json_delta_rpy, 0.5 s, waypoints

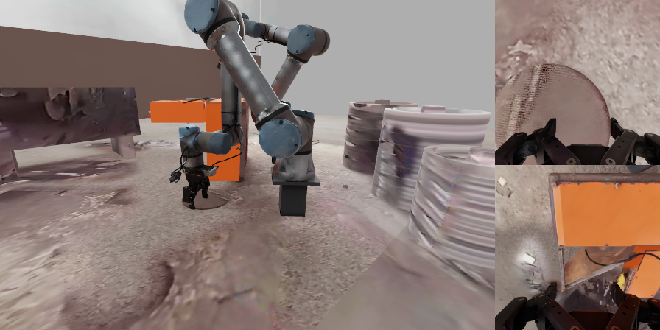R 371 -384 562, 47 1 -88, 0 100 1, 88. L 371 285 5, -3 -8 -100, 34 94 -9, 88. Camera 128 1172 453, 5 -95 -30, -100 -5 0

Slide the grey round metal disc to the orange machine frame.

{"left": {"position": {"x": -11.6, "y": -30.9, "z": 1.3}, "rotation": {"roll": -0.3, "pitch": 0.0, "yaw": -0.1}}}
